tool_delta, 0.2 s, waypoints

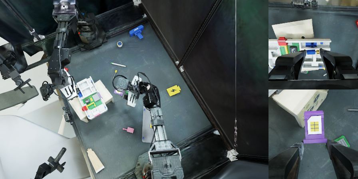R -53 883 259, -61 78 16, 25 -1 97, 33. L -293 833 261, -1 100 0, -49 0 87, 30. Camera 1037, 0 95 30, 100 0 0

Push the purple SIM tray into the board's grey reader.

R543497515504506495467 L500500500500500500470
